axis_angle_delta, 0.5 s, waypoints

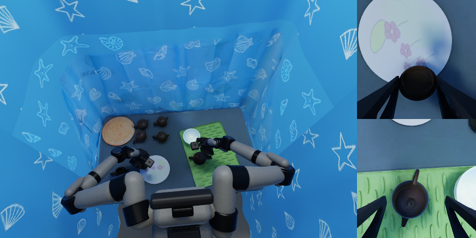R 343 -128 106, -6 49 -87, 99 14 2, 86. L 308 204 64, -19 -23 -95, -81 58 2, 53. Camera -96 5 1268, 51 -2 -86, -7 -100 -2

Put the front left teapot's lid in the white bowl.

right position: 0.5 4.4 1.2; rotation: 0.64 0.18 0.74 8.9; gripper: 5.2
left position: 0.7 -1.2 1.7; rotation: 0.35 -0.38 -0.86 21.9; gripper: 4.3
